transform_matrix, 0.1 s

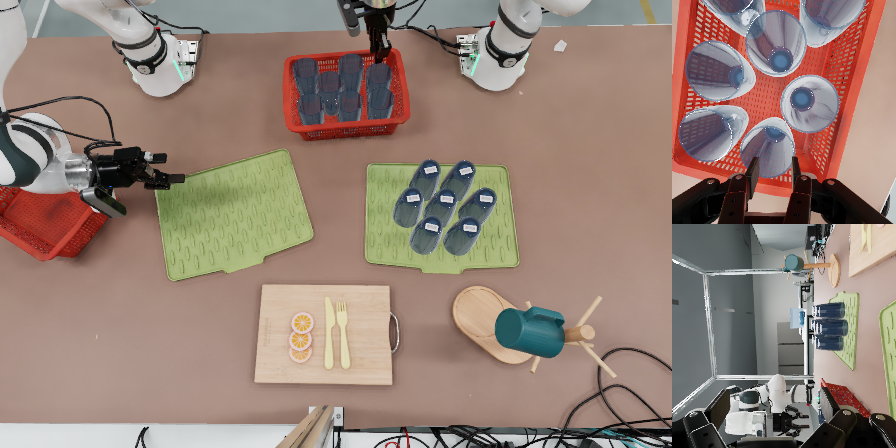R 462 -316 262, -2 100 4, -1 4 -100, 90. L 79 144 186, 1 1 -100, -96 -27 -2, 37. Camera 891 64 1040, -35 -3 -93, 0 100 -3
right matrix: 1.000 -0.007 -0.020 0.462 0.021 0.037 0.999 -0.316 -0.006 -0.999 0.037 0.262; gripper: 0.090
left matrix: 0.272 -0.962 0.015 0.079 -0.962 -0.272 0.014 0.144 -0.009 -0.018 -1.000 0.186; gripper: 0.037

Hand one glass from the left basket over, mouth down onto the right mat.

right matrix: 1.000 -0.007 -0.020 0.461 0.021 0.037 0.999 -0.316 -0.006 -0.999 0.037 0.261; gripper: 0.089
left matrix: 0.276 -0.961 0.002 0.062 -0.961 -0.276 0.005 0.145 -0.004 -0.003 -1.000 0.192; gripper: 0.036
